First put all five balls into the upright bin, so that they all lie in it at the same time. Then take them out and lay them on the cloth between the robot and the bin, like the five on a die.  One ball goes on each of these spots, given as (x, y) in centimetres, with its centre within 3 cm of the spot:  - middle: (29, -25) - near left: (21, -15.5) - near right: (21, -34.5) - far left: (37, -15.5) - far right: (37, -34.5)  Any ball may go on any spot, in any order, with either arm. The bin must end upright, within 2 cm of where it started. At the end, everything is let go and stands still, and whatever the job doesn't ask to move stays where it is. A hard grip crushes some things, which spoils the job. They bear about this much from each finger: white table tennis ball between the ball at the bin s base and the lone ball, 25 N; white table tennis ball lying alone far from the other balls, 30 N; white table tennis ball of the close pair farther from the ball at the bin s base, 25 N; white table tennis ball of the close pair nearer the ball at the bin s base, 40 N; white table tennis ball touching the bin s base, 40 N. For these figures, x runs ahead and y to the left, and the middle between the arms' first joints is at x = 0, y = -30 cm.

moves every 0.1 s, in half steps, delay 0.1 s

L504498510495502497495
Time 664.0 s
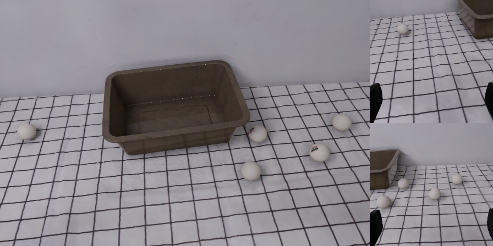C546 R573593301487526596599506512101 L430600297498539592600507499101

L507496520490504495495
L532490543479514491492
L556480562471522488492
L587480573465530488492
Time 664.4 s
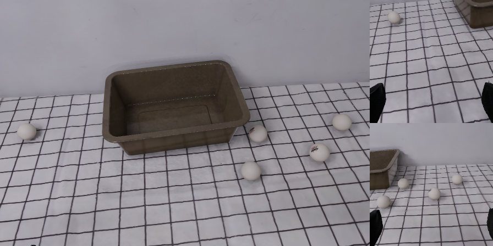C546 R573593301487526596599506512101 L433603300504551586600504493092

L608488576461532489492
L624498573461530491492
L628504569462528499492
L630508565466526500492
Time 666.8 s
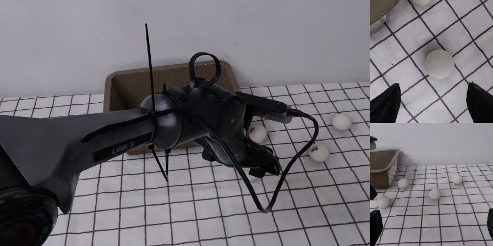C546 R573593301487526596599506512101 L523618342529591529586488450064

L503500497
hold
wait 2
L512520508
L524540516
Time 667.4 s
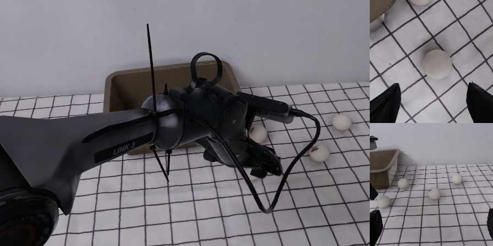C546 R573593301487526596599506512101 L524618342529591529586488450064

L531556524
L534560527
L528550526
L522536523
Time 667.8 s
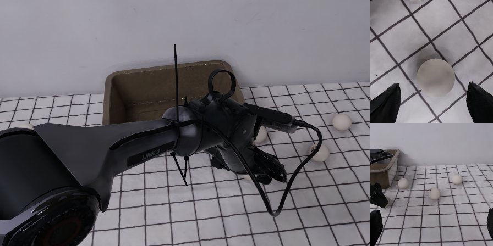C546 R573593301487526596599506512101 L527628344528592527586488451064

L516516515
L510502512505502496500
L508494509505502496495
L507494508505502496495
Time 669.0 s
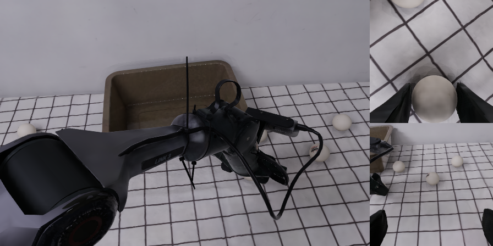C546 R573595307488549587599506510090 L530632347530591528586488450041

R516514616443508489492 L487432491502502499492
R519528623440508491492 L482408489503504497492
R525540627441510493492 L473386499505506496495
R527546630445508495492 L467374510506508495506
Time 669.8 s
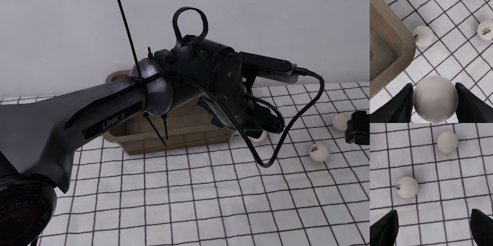C546 R579606348498590543600502500067 L525602354537586535583487445039

R527548617477504498500 L458480613507494496500
R525544605483504499500 L461508602507496499500
R520532581489502499500 L471524573
R515522561492500499500 L478526551503498500500
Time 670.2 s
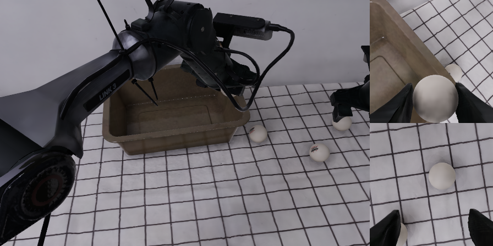C546 R582614368499595532600502497064 L519597374539582543584488447039

R510512533494500500500 L488518526
R507504515 L494506511
R505502503 L498498504
R504500502 L498494504
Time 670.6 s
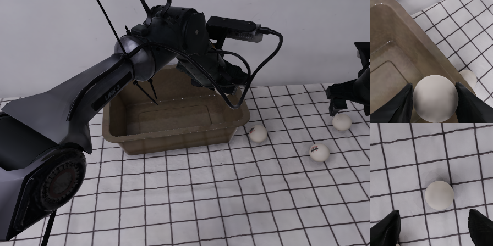C546 R584617373500596529600501497064 L517600378538582543584489447039

R505500503 L498496504
R504500502 L498496504
L497498503
hold
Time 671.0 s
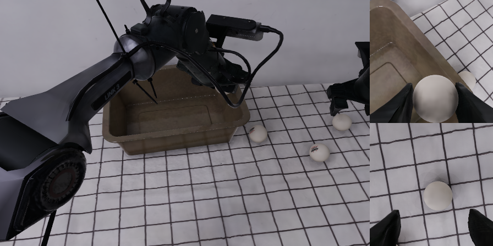C546 R584617373500596529600501497064 L517600378539581544584488447039

hold
hold
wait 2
L494516511
L486532523504502499500
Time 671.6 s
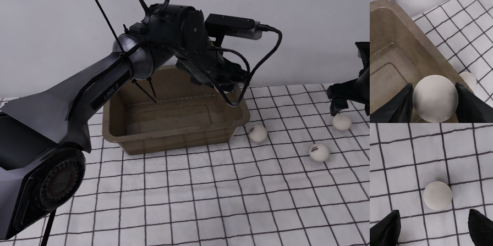C546 R584617373500596528600501497064 L517600378539581544584488448039

L470554545509500498500
L459572562513500497500
L452582570513498497500
L454586572513498497500
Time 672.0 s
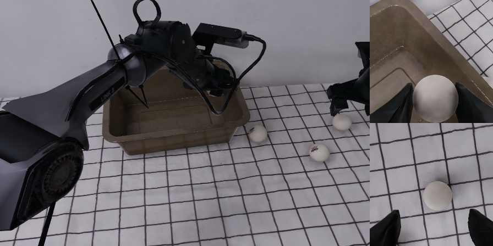C546 R584617373500596528600501497064 L512608385540579547584489447039

R504524507 L464580563513500497500
R508548512 L478574554514502498500
R509566519 L494564539511504498500
R508572525503502500500 L506556529507504499500
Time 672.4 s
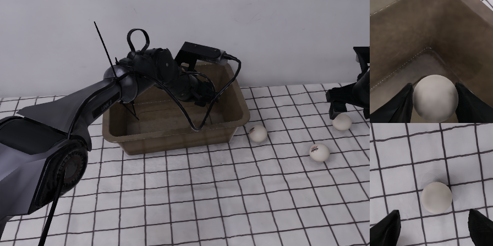C546 R585621374500596527600501497064 L506623395541576551583491446039

R504562523 L513538521506502498500
R501548520 L512526516
R500524516 L509510511
R500506513 L507502505
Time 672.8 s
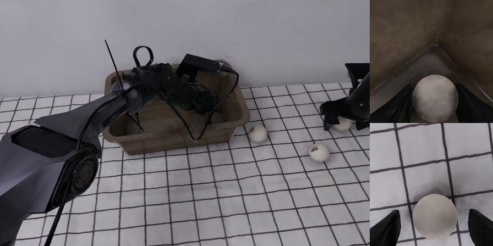C546 R586632376500597526600501497064 L507630398542574552583492444039

R501498510504502499495 L504502502
R501496510504502499495 L504504502
R499498508504502502492 L506504500500500500514
R498498507503500500492 L504504499
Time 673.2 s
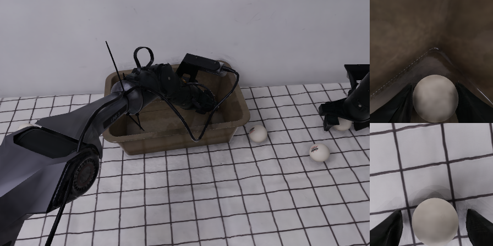C546 R586633377500596527600501496059 L507630398543574552583492444041

R500498506503500500492 L504504499500500500513
R500498503503500500492 L504498499500500500505
R498498501502500499492 L498480494
R498498501500500500492 L491462489
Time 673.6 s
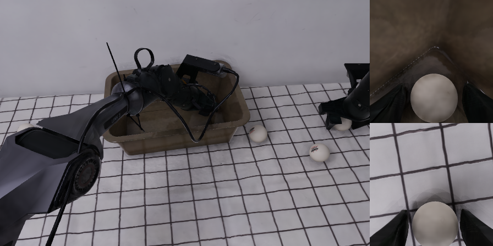C546 R586632377500596528600501496047 L507631398543574552583492444056

R499480498500500500492 L477438480497496505500
R499462498500500500492 L465414475492494509500
R486444499501498502492 L434406467485488513508
R473430499504494502492 L405412460480482517508
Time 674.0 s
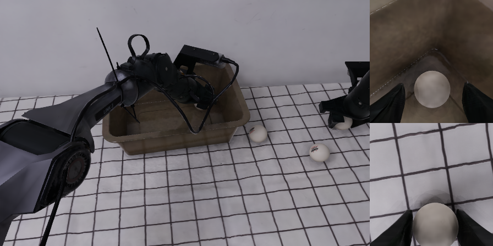C546 R586630378500596528600501496039 L504621396540576552584492446057

R440426504508488503495 L378428460480476517500
R409426508510482505506 L364442462480474517500
R380428508512476505500 L358454464482472516500
R367430509514472507500 L355462464481472514500
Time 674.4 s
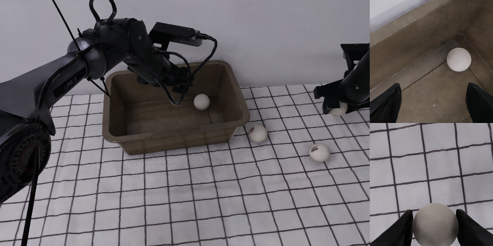C546 R577620379497594533600503501039 L487608391527583549590495457063

R363432510513472509500 L354470462482472513500
R363436510513472509500 L353476461484470512500
R362438508513474509500 L353484461485470510500
R361440507513474509500 L353488461485468510500
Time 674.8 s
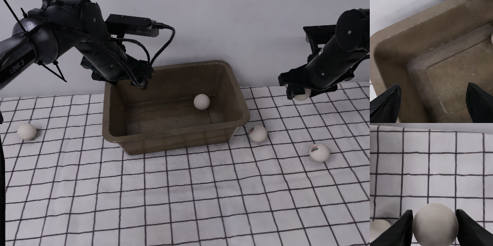C546 R555610383487591540598507517039 L464603386515588545596498472063

R361446507512474511500 L353498461487468509500
R361452507510474512500 L353506461487468506500
R361466507509474513500 L354516460487468506500
R358472507508474512500 L354524460488466505500
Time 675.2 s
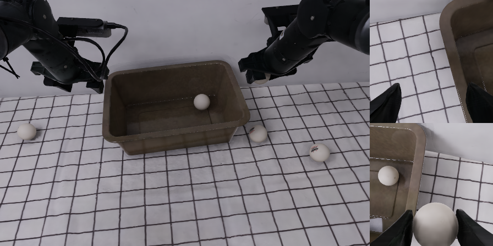C546 R533601386475586546595511531039 L441602382504591542599500489063

R356480505508474512500 L360536460488466505500
R355484504508476512500 L365544463491468505500
R369498502506478510500 L382550470494472505500
R382510501506480510500 L396554474495476504500
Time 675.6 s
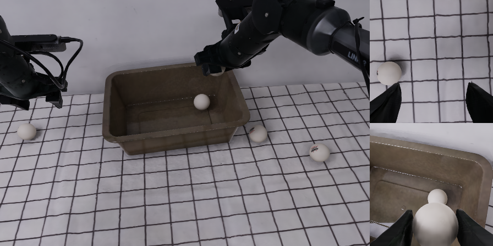C546 R509597389463580547589515544039 L418609376495593536600502507063

R412520499504486507500 L424550479495482504500
R438524498502490506500 L443546483496486501500
R465514499503494503500 L468528488497492503500
R482502500 L483516493
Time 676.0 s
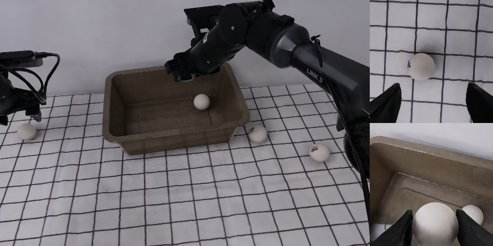C546 R496602389457578545585518550039 L407615373491594534599504517063

R490492501 L490508495
R492490499 L493506495
R492490499 L495506494
R492492499 L495506494
R493492498 L495506494
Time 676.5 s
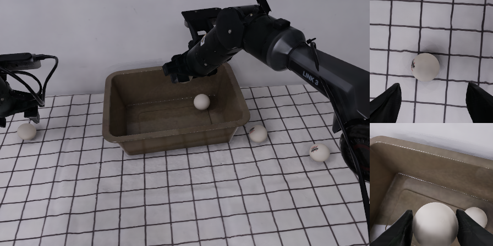C546 R495602389456578545584518551039 L406616373490594534598504518063

R496496498 L496504495
L497502497
hold
hold
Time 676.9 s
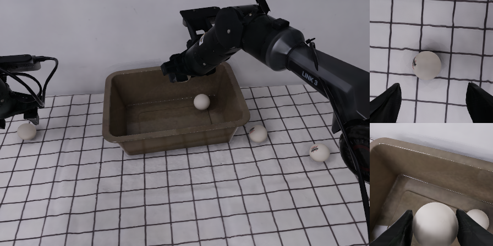C546 R494602389456577546584518552039 L405617372489594533598505518063

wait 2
R483518502503500500500
R466536503506500500500
R436568505510500502500
R413600504511500501500
R413610506511502501500
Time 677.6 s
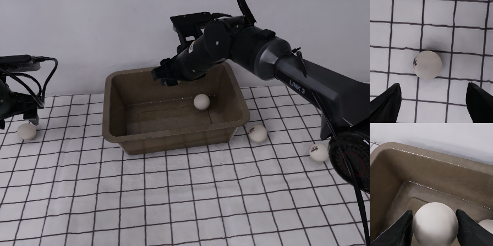C546 R487606390454574549583517553039 L405617372489594533598505518063

R420604511513502502500
R445584519511504504500
R465570527510504502500
R483552526506504500500
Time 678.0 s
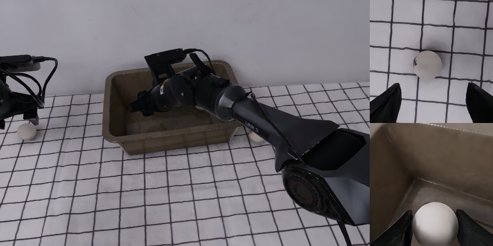C546 R473624390453571553583515554039 L405617372489594533598505518063

R493540522
R500524513 L491522511
R505516506 L483544520
R510510502 L480562528500498500500
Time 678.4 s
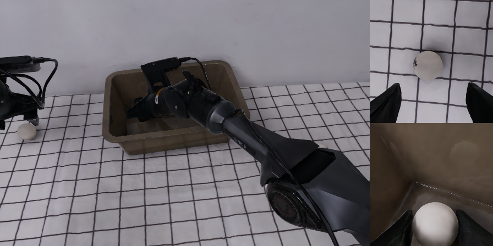C546 R471629393453569555583514554039 L404619372489594533598505518063

R511510504 L482566534
R511512504499502498514 L488552532
R510510502 L492538528
R507508502499502498512 L496518520
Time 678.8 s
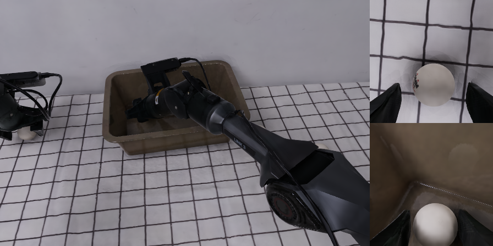C546 R471630393453569555583514554048 L402631376489594531598505519063

R504498502500502500505 L497502515
R506478498500500500509 L499494511503502500495
R509464492500500500508 L501492510503502500495
R522440483500500497500 L499494508503502500492
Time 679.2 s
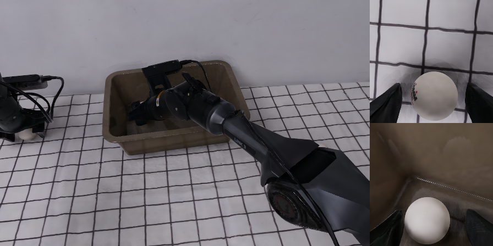C546 R472631392454571554584514553060 L401633377489594531598505520060

R532422475499500496500 L500496506503500500492
R558416466493502492500 L500496506503500500492
R581414462491504489500 L501496504502500499492
R602430456487504485500 L500496503502500499492
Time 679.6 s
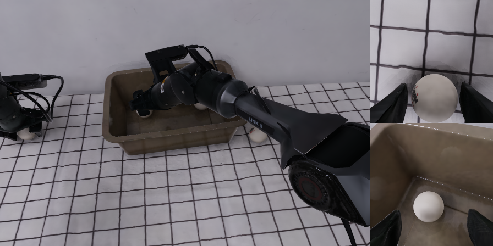C546 R478618387456573553584513552062 L401632377489594532598505519049

R615444453484506482500 L501498502500500500492
R623458449483508483500 L505482493500500500492
R626468447481510484500 L508464485500500500492
R629476447481510484500 L523444480500502500492
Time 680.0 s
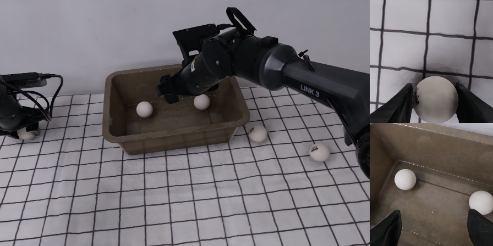C546 R496606380464579549587510548062 L401631378489594533598505519039

R630484446481510484500 L539432477500502500495
R630492446480512486500 L573426484499506498495
R632500444480514486500 L601424489499508498506
R632508444478516487500 L625426495499512498500
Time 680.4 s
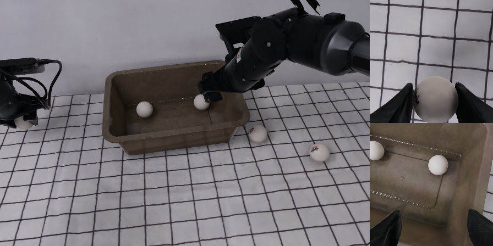C546 R518601372474586545591506541062 L407620377490593535598504518039

R632516444478516487500 L632424500500514500500
R630528443477518488500 L635426503503514500500
R628536443477518488500 L635430503503514500500
R623548444477520491500 L639438504503514500500
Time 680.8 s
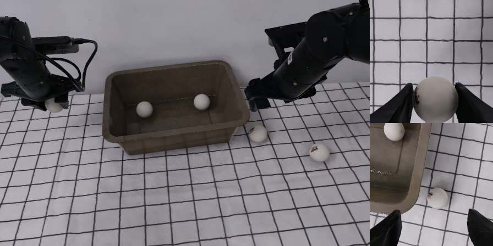C546 R540602364485591538595503530062 L429609378493592538599503510039

R620558444477520491500 L640444503503514500500
R604564449478518493500 L630460501502514499500
R588566455480516496500 L619478500500512500500
R562554468485512497500 L590504497498508501500
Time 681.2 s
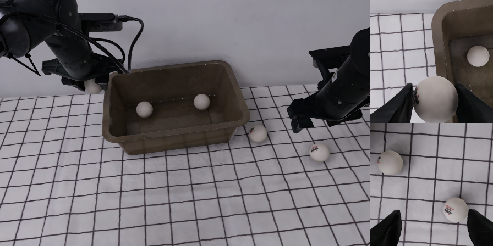C546 R559610356493596528598502519062 L452599381498591542600501501039

R543544476489508499500 L564518495497506503500
R521528487494504500500 L532518494
R508520491 L513510497
R500514494 L503502497
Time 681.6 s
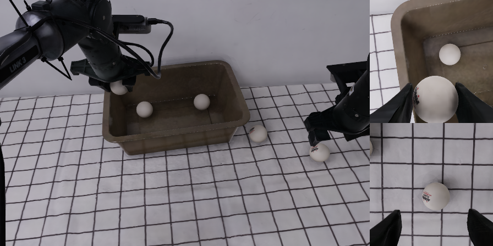C546 R566615353496597524599501514062 L462601381500591541600501497039

R500512494
R500512494 L500500497
R500512494 L500502494
R500512494 L499502496
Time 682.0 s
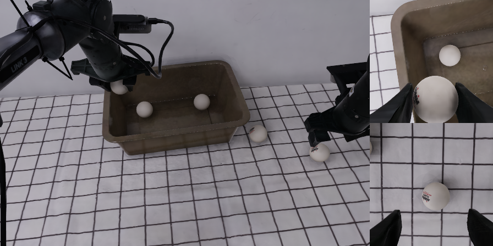C546 R566615353496597524599501514062 L462601381500591542600502497039

R500510497 L499502496
R500506497 L502502496
hold
hold
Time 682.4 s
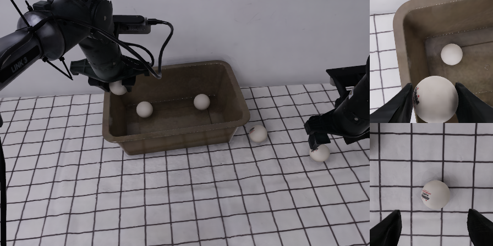C546 R566616352496597523599501514062 L462601381499591541600503497039

hold
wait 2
L516518500499496498500
L533536501497494497500
R501524507 L562562502495492497500
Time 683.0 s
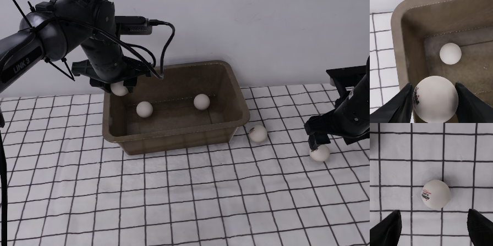C546 R566617352496597523599501514062 L463602380498591540600502498039

R502548514 L586578505495490494500
R502568517 L582586509496486493500
R500574518 L567590508498484494500
R499560517 L538582510499486496500
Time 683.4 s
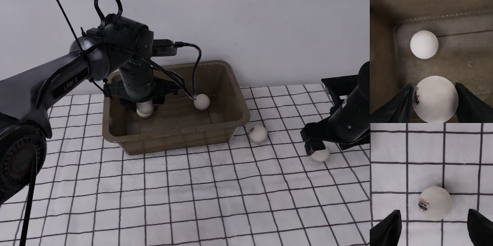C546 R567625354496597523599501514062 L475616379497594535600501504039

R500546516 L518572511503488497500
R499524511 L505554512505492496500
R500510506 L501542510506496498500
R500502503500502500495 L501524507
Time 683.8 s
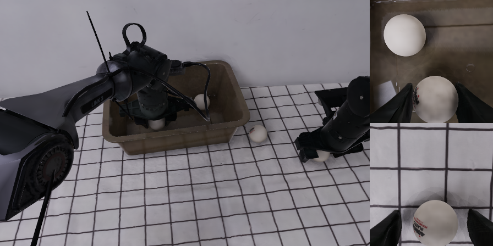C546 R567632356496597522599501514062 L478628379496594534599500511039

R500500503500502500495 L501512507
R500500503500502500492 L500504506
R500500503501500502492 L501502504
R500498503501500502492 L501502504502502499514
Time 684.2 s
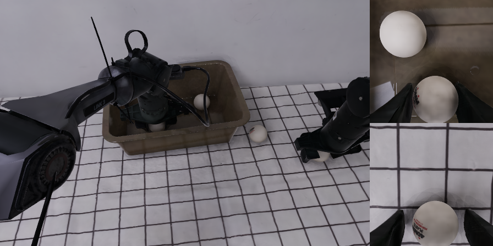C546 R567632356496597522599501514054 L478630380496594535599500512039

R500498503500500500492 L501504504
R498498501500500500492 L500502503502502499512
R498496501500500500492 L501502502500500500505
R498478501500500500492 L500480500500500500510
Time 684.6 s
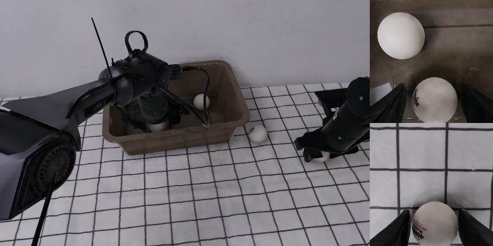C546 R567632356495597523599502513043 L478631380496593536599500511054

R498460501500500500492 L500458500500500500508
R488436505503498500492 L494430490500504500500
R477416510504498502495 L489404475498506501500
R446406520507492502495 L480386449498512501500
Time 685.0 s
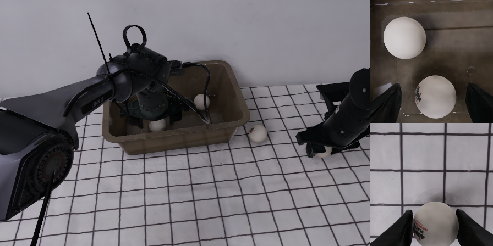C546 R566627357495597523599502513039 L478626380496593536600501510063

R419402528508486503506 L467384425496514501500
R397406534508482503500 L456392406494520502500
R387412534507482505500 L451402397494522502500
R383422535507482505500 L446418388494528502500
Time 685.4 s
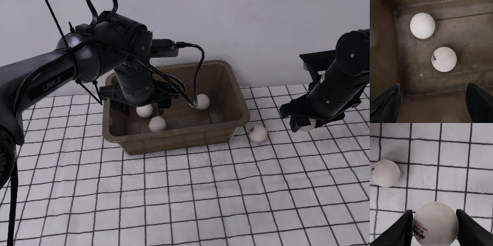C546 R554612363492596528598503521039 L474607369499593536600502500063

R380436535504484505500 L443430382494532502500
R388454533502486506500 L445462384494536502500
R397466528501486504500 L451488392497538503500
R422480520500490503500 L465510419498534501500
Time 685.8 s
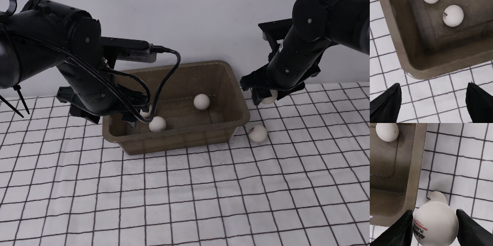C546 R535602371486594531595504530039 L465596350503594533598503481063

R440488513500492503500 L478518447500530500500
R464494504 L490510477502518499500
R483498499 L498500491503508497500
R492498497 L502494499
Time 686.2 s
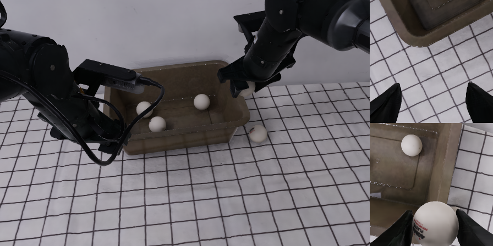C546 R526600374483594531594505534039 L461599341507595531594504466063

R493496495 L501492502
R495496494 L500492500
R495496494 L500494500
R495496497 L500494500
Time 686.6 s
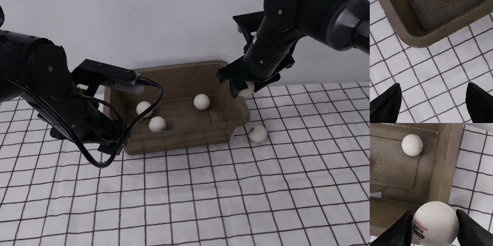C546 R526600374483594530594506534039 L461599341508595531594504466063

R496496498
hold
hold
hold
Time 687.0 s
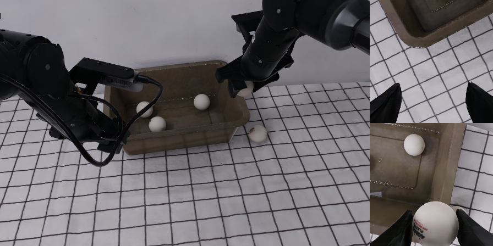C546 R525600373483594530594506535039 L461598341508594532594503466063

hold
R480500507503498500500
R459500514504496502500
R425500523508490503500
R403504528510486505500
R396526526507486505500
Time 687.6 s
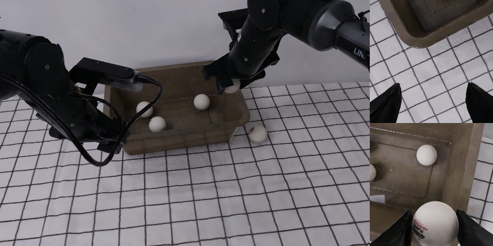C546 R516600376480592532592507538039 L461598341508594532594503466063

R402548524504488505500
R429580519498494501500
R452602518
R473604518494502500500
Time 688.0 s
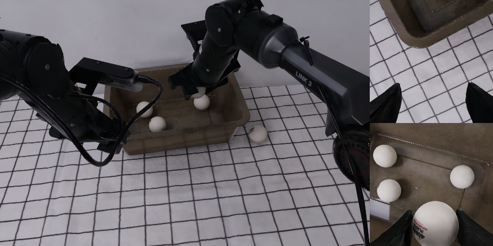C546 R501609380476592532590508544039 L461598341508594532594503466063

R480594523497504500500
R486574523
R489560520501504502500
R490544519
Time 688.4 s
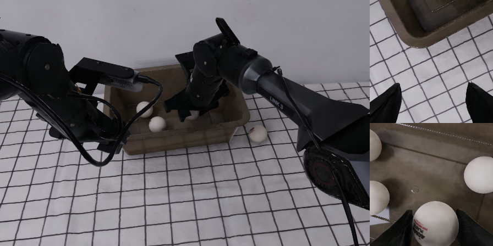C546 R498626381478593528590509542039 L461598341509594532594503466063

R493532517
R495516512
R496502511
R498496510
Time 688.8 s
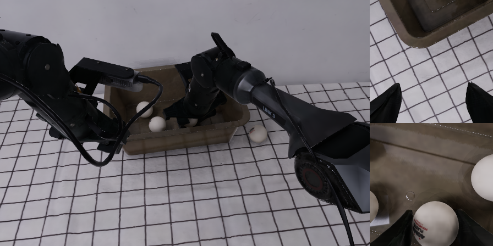C546 R498631382478593528591509541039 L461598341509594532594503466063

R498498510
R497498508504500502514
R497500508
R498498507503500500512
